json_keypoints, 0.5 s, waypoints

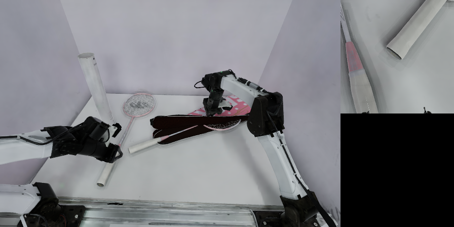R 473 -196 77, 12 2 -99, 97 21 12, 2. L 216 232 91, 44 -30 -85, -41 -91 11, 50. Camera -177 1 658, 75 1 -66, 3 -100 1
{"right": {"points": [458.4, -198.7, 196.2, 462.1, -198.1, 75.8, 483.3, -193.5, 78.4]}, "left": {"points": [163.0, 267.6, 192.5, 202.1, 200.3, 94.9, 230.3, 263.4, 87.4]}}

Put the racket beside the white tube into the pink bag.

{"right": {"points": [458.3, -198.5, 196.2, 463.0, -197.9, 75.9, 482.4, -193.7, 78.3]}, "left": {"points": [131.9, 287.2, 181.4, 177.5, 231.5, 79.3, 190.8, 299.3, 71.9]}}
